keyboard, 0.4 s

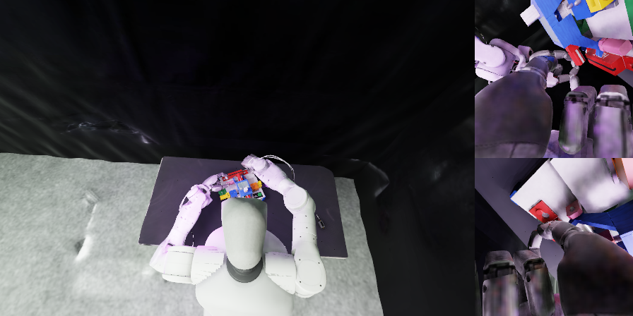R 92 1236 694, -2 99 13, 41 13 -90, 0, tips -32 -91 190, -30 -95 189, -18 -75 99, 1 -78 91, 19 -87 80. L -29 1185 581, 86 48 16, -29 23 93, 32, tips -45 75 198, -42 115 198, -17 75 101, 3 76 93, 21 82 84. Camera 1324, 2 85 53, 100 -2 0

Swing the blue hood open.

L> d12 r14 s9 i2 j1 z3
